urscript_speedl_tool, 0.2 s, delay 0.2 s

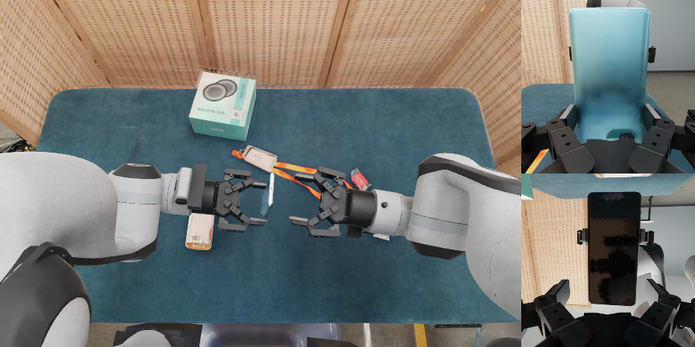R 72 653 203, -98 0 18, -18 0 -98, 85. L 8 705 206, 99 12 -7, -7 -1 -100, 72. Camera 908, 0 93 37, 100 0 0

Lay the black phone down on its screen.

speedl(in_tool([0.001, -0.087, -0.077, 0.33, -0.02, 0.01]), a=5) # right
rq_move(0) # right
speedl(in_tool([-0.012, 0.024, -0.005, 0.03, -0.53, -0.01]), a=5) # left
rq_move(160) # left
